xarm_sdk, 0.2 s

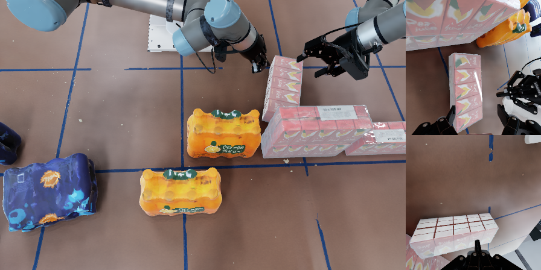R 291 273 124, -12 60 -79, -96 14 25, 0. L 336 386 155, -17 -50 -85, -26 -81 53, 88. Camera 852 -4 791, -42 7 -90, 6 100 5
right.set_servo_cartesian([291.5, 273.1, 124.1, 162.2, 34.2, -108.7])
right.set_gripper_position(0)
left.set_servo_cartesian([335.8, 386.3, 154.9, 148.1, 0.1, -18.1])
left.set_gripper_position(850)

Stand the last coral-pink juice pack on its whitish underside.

right.set_servo_cartesian([299.5, 269.8, 89.4, 162.2, 34.2, -107.2])
right.set_gripper_position(1)
left.set_servo_cartesian([340.5, 384.9, 121.0, 148.0, 0.1, -17.2])
left.set_gripper_position(848)
